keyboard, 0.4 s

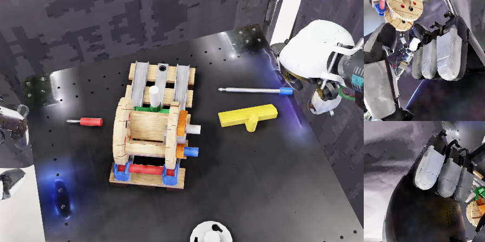R 208 615 396, -21 97 -12, 49 0 -87, 24, tips 33 95 71, 33 45 76, 25 75 6, 39 75 -6, 52 74 -22. L -213 516 234, 62 76 19, 4 -27 96, 26, tips 23 -94 69, 22 -42 71, 23 -72 9, 39 -70 -3, 56 -67 -12. Camera 698, 0 87 49, 100 0 0

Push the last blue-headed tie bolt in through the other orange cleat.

R> f20 w27 k1 e15 l1 z6 L> z6
